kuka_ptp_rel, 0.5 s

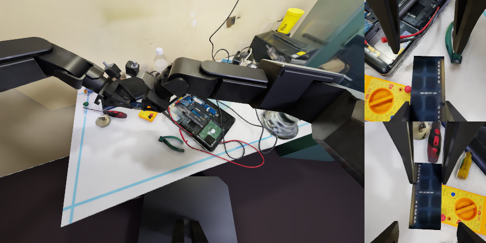R joints -64 13 81 -104 -65 -5 53, 473 148 164, 11 70 -71, 99 -15 1, 49. L joints 77 -59 -91 90 58 -65 -17, 482 209 150, -12 -70 -70, -99 15 2, 30. Torso joints 100. Base. Camera 220 26 470, 50 1 -86, 0 -100 -1

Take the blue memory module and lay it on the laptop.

R: PTP_REL {A1 0.17, A2 -2.31, A3 0.00, A4 2.67, A5 0.71, A6 0.12, A7 -0.42}
R: GRIP(49.7)
L: PTP_REL {A1 0.36, A2 -0.25, A3 -0.05, A4 0.45, A5 0.00, A6 0.00, A7 -0.01}
L: GRIP(19.0)
